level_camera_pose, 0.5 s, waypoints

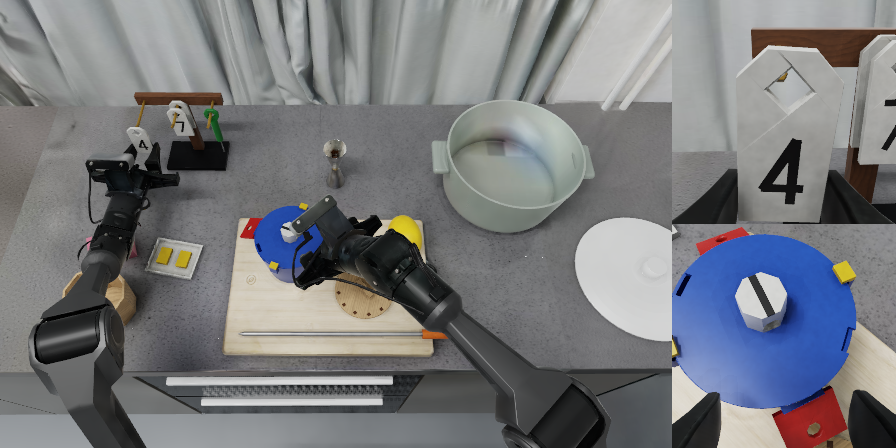R -31 715 352, -40 78 47, 74 -2 67, 62. L -387 755 590, 4 8 100, 100 4 -4, 36. Camera 870, -1 87 48, 100 1 0
R492679338460578547574498567062 L403689398504508600600504496036

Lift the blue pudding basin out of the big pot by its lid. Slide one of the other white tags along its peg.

R502682337423557528536502593062 L403689397503507600600501497031
